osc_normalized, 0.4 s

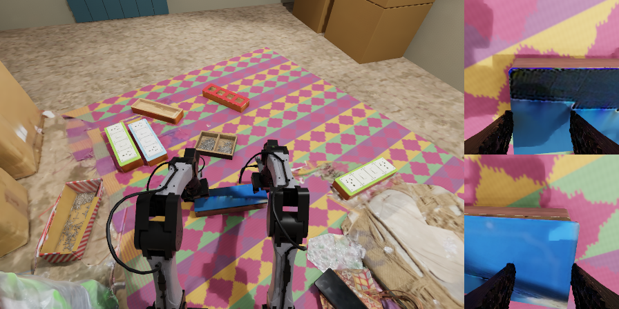R 441 -127 69, 5 15 -99, 16 -98 -14, 52. L 400 120 66, 10 -13 -99, 19 -97 14, 53. Camera -59 -20 881, 65 1 -76, 3 -100 0

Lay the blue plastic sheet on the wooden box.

[-0.001, 0.001, -0.018, -0.001, 0.003, 0.005, -0.10, 0.000, 0.001, -0.015, 0.000, 0.004, 0.003, -0.10]
